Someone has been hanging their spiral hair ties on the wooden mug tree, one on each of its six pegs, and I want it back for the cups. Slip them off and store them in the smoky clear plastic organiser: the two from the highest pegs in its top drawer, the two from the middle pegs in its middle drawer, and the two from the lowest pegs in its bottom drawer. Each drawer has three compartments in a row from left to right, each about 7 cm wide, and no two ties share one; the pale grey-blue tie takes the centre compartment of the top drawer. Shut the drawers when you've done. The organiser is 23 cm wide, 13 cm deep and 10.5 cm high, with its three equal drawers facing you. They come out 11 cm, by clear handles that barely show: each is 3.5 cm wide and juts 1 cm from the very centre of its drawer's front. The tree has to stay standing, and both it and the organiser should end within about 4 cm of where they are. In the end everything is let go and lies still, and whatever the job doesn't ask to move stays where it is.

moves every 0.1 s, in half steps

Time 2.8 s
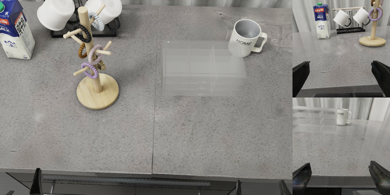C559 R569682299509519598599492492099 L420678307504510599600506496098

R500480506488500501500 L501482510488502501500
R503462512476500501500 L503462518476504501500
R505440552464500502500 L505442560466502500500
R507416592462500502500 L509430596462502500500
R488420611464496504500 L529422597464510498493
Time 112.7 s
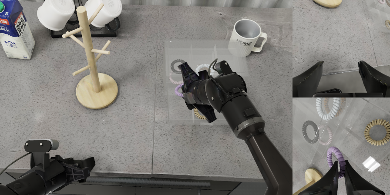C559 R527672356480586546547550427010 L459681313546567558587453487055

R499522490488500499500 L500524502490498505500
R499522490488500499500 L500524502490498505500
R499522490488500499500 L500524502490500505500
R499522490490500499500 L502524502490500505500
R499522490490500499500 L502524502492500504500
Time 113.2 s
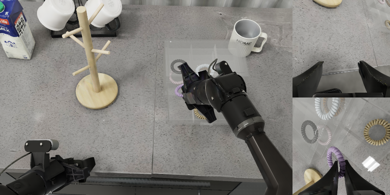C559 R527672356480587545547549427010 L459681313546567558587452487055

R500518492490500499500 L502524502490498505500
R500518492490500499500 L500524502490498505500
R500518492492500498500 L500524502492498504500
R500516492492500498500 L500524502492500504500
R500514492492500498500 L500524502492500504500
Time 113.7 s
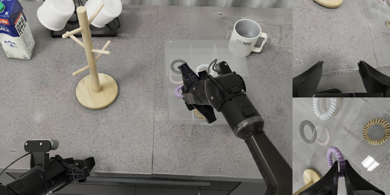C559 R527672356480587545547548426010 L459682313545568558587453487055

R500514492494500498500 L500524502492500504500
R500514494494500498500 L502524502490500505500
R500514494494498498500 L502524502490498505500
R500514494494498498500 L500524502490498503500
R500514494494498498500 L500524502490498505500
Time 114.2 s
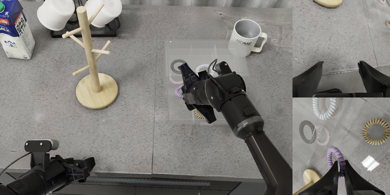C559 R527673356480587544547548426010 L459682313546568558587452487055

R500514494494498498500 L500524502492498504500
R500514494494498498500 L500524502492500504500
R500514494494498498500 L500524502492500504500
R500514494494498498500 L502524502492500504500
R500512494 L502524502490498503500
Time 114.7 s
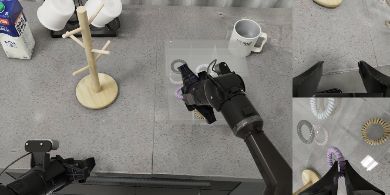C559 R527673355480588543547547426010 L459682313546568558587453487055

R500508496 L500524502490498503500
R500506496 L500524502492498504500
R500504496 L500524502492498504500
R500504496 L500524502492498504500
R500504496 L500524502492500504500
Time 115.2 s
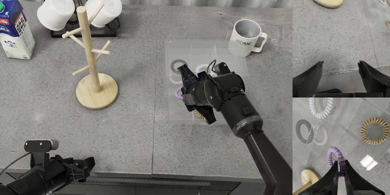C559 R527674355480588543547547425010 L459682313545568558587453487055

R500504496 L502524502490500505500
R500504496 L502524502492500504500
R500504498 L500524502492500502500
R500504498 L500524502490498503500
R500504498 L500524502492498504500
